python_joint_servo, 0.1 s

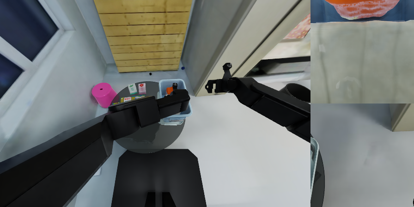R joints -33 53 54 -100 -63 -34 42, 591 -322 248, 61 3 -79, 6 -100 0, 99. L joints 41 9 -77 60 56 67 -57, 542 -94 126, 24 2 -97, 2 -100 -2, 81. Torso joints 154. Base. Camera 218 24 691, 51 0 -86, 0 -100 0
right.servo_j([-0.568, 0.928, 0.946, -1.737, -1.093, -0.600, 0.740])
right.gripper.move(0.099)
left.servo_j([0.722, 0.165, -1.348, 1.049, 0.973, 1.178, -0.994])
left.gripper.move(0.081)
torso.move(0.154)
base.move(0.000, 0.000, 0.000)

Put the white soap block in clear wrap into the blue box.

right.gripper.move(0.100)
left.servo_j([0.717, 0.166, -1.348, 1.049, 0.973, 1.178, -0.994])
left.gripper.move(0.061)
